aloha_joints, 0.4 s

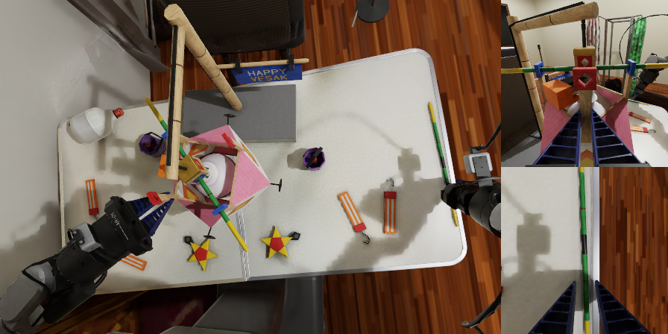R joints -12 -63 16 -55 -92 45 -132, 337 -568 44, 42 7 -90, 14 -99 -1, 27. L joints 22 55 -14 -141 -43 -14 11, 290 67 364, 58 -81 2, -81 -58 -1, 14. Camera 284 -201 903, 11 19 -98, 0 -98 -19
[0.375, 0.964, -0.248, -2.456, -0.757, -0.238, 0.197, 0.13, -0.202, -1.103, 0.280, -0.955, -1.599, 0.789, -2.306, 0.26]

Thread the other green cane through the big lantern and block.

[0.375, 0.964, -0.248, -2.456, -0.757, -0.238, 0.197, 0.00, -0.245, -1.071, 0.291, -0.889, -1.593, 0.792, -2.340, 0.27]
